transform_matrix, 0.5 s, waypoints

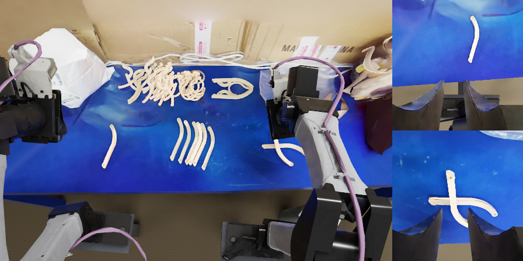R 285 -253 67, 32 -2 -95, 20 -98 9, 32. L 199 269 223, 50 -1 -87, 0 -100 1, 25. Camera 11 -41 815, 33 2 -94, 8 -100 1
right matrix: 0.926 0.197 0.323 0.285 0.216 -0.976 -0.022 -0.253 0.311 0.090 -0.946 0.067; gripper: 0.032
left matrix: 0.869 0.000 0.495 0.199 0.004 -1.000 -0.007 0.269 0.495 0.008 -0.869 0.223; gripper: 0.025

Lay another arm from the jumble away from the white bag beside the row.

right matrix: 0.902 0.266 0.340 0.286 0.271 -0.962 0.034 -0.252 0.336 0.061 -0.940 0.028
